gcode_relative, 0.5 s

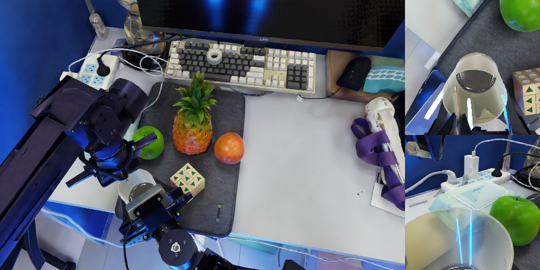R 351 119 100, 80 59 -15, 60 -80 3, 76. L 361 142 189, 6 6 -100, 55 -83 -2, 5. Camera 139 -18 764, 47 0 -88, 1 -100 0

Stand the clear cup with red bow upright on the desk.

T1 G91 G1 X2.5 Y11.1 Z-5.6 A0.1 B0.1 C0.1 S34.6
T2 G91 G1 X-5.4 Y-6.8 Z-2.5 A0.2 B0.4 C1.4 S0.0
